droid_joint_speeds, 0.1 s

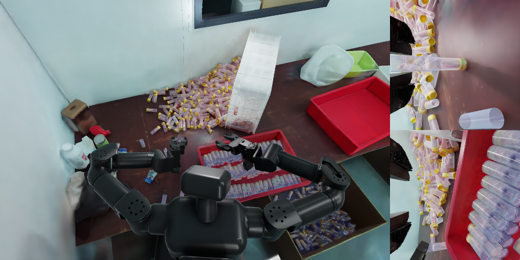R joints -87 -68 96 -127 89 -21 22, 497 -90 173, 64 54 -54, -64 77 1, 46. L joints -86 53 -111 -123 -76 8 -67, 530 152 104, 81 0 -59, 0 100 0, 26. Camera -184 32 1234, 57 2 -82, 4 -100 0

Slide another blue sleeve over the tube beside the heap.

[0.00, 0.00, 0.00, 0.00, 0.00, 0.00, 0.00, 0.44, 0.26, -0.10, -0.13, 0.14, -0.48, 0.32, -0.09, 0.82]
